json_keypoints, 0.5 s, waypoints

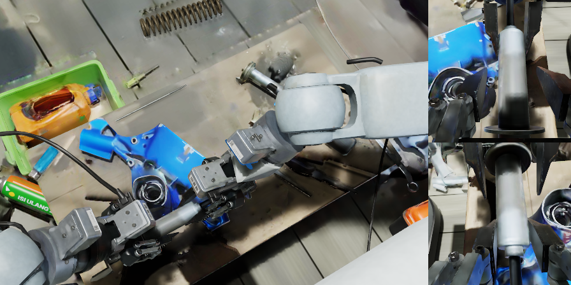R 285 14 157, 0 70 -71, 100 0 0, 30. L 286 48 175, 0 -67 -74, -100 0 -1, 49. Camera 118 54 967, 30 -17 -94, -50 -87 0
{"right": {"points": [284.8, -70.1, 242.0, 259.9, 14.5, 156.8, 309.9, 14.3, 156.8]}, "left": {"points": [285.8, 128.6, 263.6, 251.8, 48.2, 174.3, 320.7, 48.1, 174.8]}}

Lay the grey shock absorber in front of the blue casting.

{"right": {"points": [284.5, -70.6, 242.0, 274.9, 14.0, 156.8, 294.9, 13.9, 156.8]}, "left": {"points": [285.2, 127.0, 245.1, 275.6, 46.5, 156.1, 295.6, 46.6, 156.1]}}
